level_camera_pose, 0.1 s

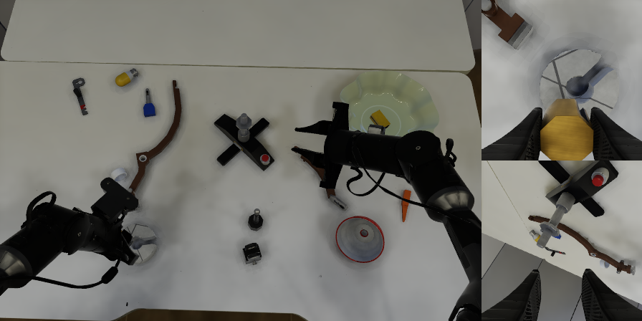R 112 677 315, -65 63 43, -15 45 -88, 27. L -231 782 160, 10 99 13, 81 0 -59, 32. Camera 863, 0 93 38, 100 0 0
R528669329435563543485545412027 L442695290510599513581500441032

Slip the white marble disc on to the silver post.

R528669329435563543485545412028 L442696290510599514581500442000
